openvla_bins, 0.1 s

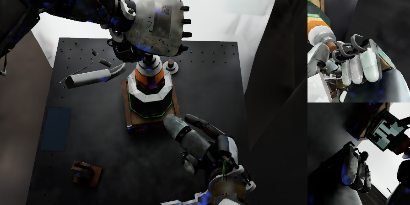R 55 40 634, -31 -93 19, -50 -2 -87, 68, tips 37 119 69, 41 24 77, 23 74 2, 36 73 -13, 47 71 -29. L -9 -91 582, 1 54 84, 98 -15 9, 13, tips 34 -90 74, 32 -48 77, 25 -73 17, 41 -70 5, 56 -67 -8. Camera 701, 0 -46 -89

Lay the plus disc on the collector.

128 128 128 128 128 128 195 128 128 128 128 128 128 128 128 128 128 128 128 128 128 128 128 129 129 128 128 128 0 128 128 128 128 128 128 128 128 128 128 128 128 128 128 128
